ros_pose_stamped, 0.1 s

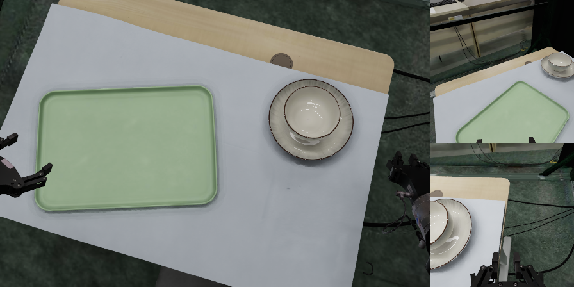R 471 -204 113, 72 17 -67, 14 -98 -11, 22. L 262 429 262, 76 -31 -57, -40 -91 -3, 71. Camera 151 82 1076, 25 7 -96, 27 -96 0
right_pose: {position: {x: 0.4712, y: -0.2040, z: 0.1127}, orientation: {x: -0.914, y: -0.043, z: -0.397, w: 0.076}}
right_gripper: {position: 0.0224}
left_pose: {position: {x: 0.2615, y: 0.4290, z: 0.2617}, orientation: {x: 0.867, y: -0.190, z: 0.454, w: 0.080}}
left_gripper: {position: 0.0706}

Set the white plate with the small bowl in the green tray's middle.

right_pose: {position: {x: 0.4808, y: -0.1900, z: 0.1079}, orientation: {x: -0.931, y: -0.018, z: -0.344, w: 0.123}}
right_gripper: {position: 0.0203}
